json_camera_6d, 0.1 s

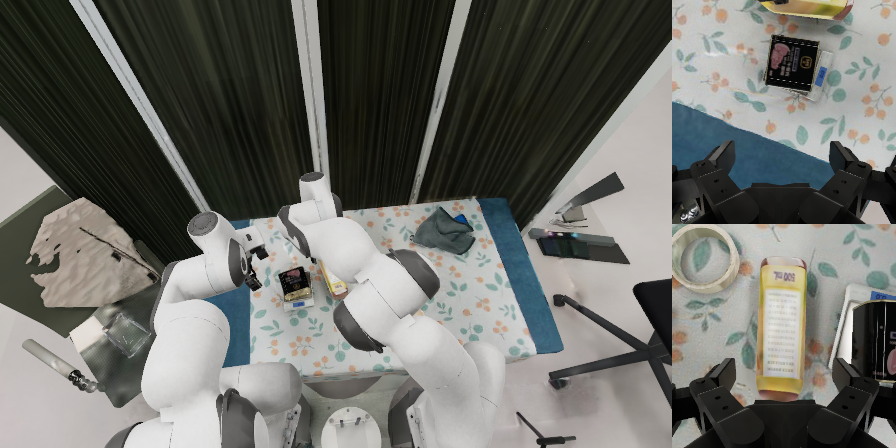R -30 112 1270, 12 75 65, -92 33 -22, 85. L -246 145 1103, 13 45 88, 47 76 -45, 85. Camera 1233, -2 -53 -85
{"right": {"position": [-0.030, 0.112, 1.270], "rotation": [0.379, 0.571, -0.729, -0.918, 0.330, -0.219], "gripper": 0.085}, "left": {"position": [-0.246, 0.145, 1.103], "rotation": [0.871, -0.478, 0.111, 0.472, 0.755, -0.455], "gripper": 0.085}}

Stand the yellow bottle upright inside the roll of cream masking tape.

{"right": {"position": [-0.028, 0.113, 1.277], "rotation": [0.340, 0.555, -0.759, -0.929, 0.322, -0.181], "gripper": 0.085}, "left": {"position": [-0.246, 0.145, 1.103], "rotation": [0.871, -0.478, 0.111, 0.472, 0.755, -0.455], "gripper": 0.085}}
